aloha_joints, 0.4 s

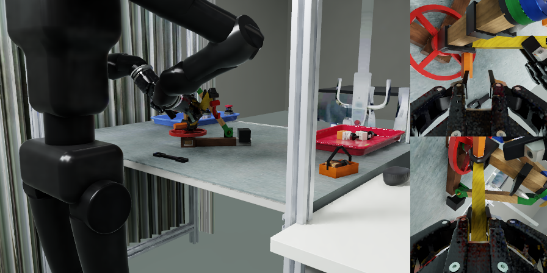R joints -52 -33 107 -115 126 -14 74, 378 -83 141, 91 23 -33, 14 59 80, 21. L joints -33 28 -57 -103 -6 30 -44, 357 18 121, 23 -64 -73, -28 -76 59, 29. Camera -503 -952 289, 71 68 -19, 69 -72 -1
[-0.569, 0.481, -1.001, -1.799, -0.104, 0.529, -0.761, 0.32, -0.911, -0.569, 1.871, -2.000, 2.202, -0.240, 1.300, 0.24]

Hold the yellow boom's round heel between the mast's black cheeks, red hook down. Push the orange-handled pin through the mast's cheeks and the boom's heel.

[-0.424, 0.524, -0.846, -1.870, 0.104, 0.399, -0.729, 0.32, -0.911, -0.569, 1.871, -2.000, 2.202, -0.240, 1.300, 0.12]
